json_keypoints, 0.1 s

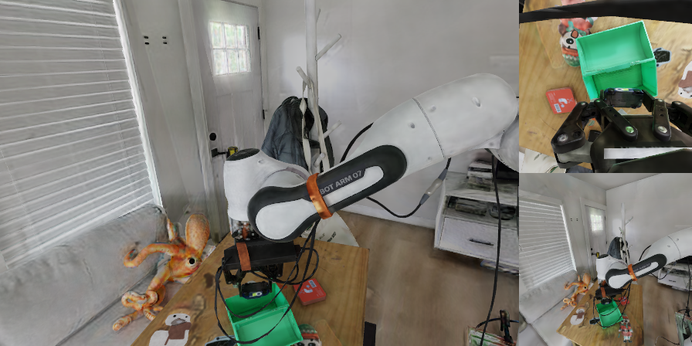R 561 130 89, -2 2 -100, 79 62 -1, 68. Camera 250 569 597, 50 -79 -36, -86 -51 -6
{"arm": {"points": [563.6, 128.6, 209.3, 526.6, 103.4, 89.6, 595.7, 157.6, 89.1]}}

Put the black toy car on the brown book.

{"arm": {"points": [574.9, 90.7, 215.5, 539.5, 95.8, 98.5, 576.2, 126.2, 98.4]}}
